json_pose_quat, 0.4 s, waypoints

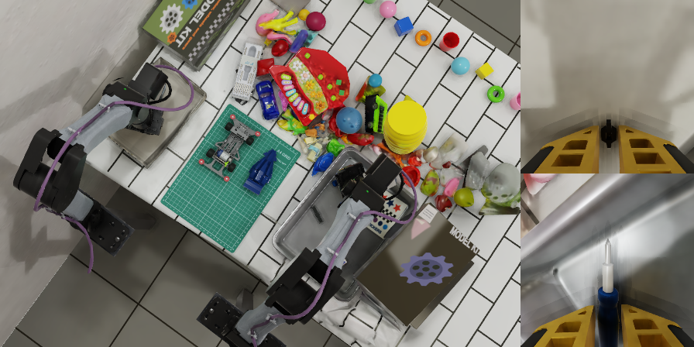R 450 -221 20, 24 18 -95, -51 -81 -28, 15. L 266 259 15, 0 0 -100, 36 -93 0, 9. Camera 213 -105 1422, 8 5 -100, 60 -80 1
{"right": {"position": [0.450, -0.221, 0.020], "rotation": [0.123, -0.947, 0.282, -0.090], "gripper": 0.015}, "left": {"position": [0.266, 0.259, 0.015], "rotation": [0.001, 0.983, 0.185, 0.001], "gripper": 0.009}}

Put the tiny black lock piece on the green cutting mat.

{"right": {"position": [0.418, -0.212, 0.109], "rotation": [0.120, -0.953, 0.262, -0.089], "gripper": 0.000}, "left": {"gripper": 0.000}}
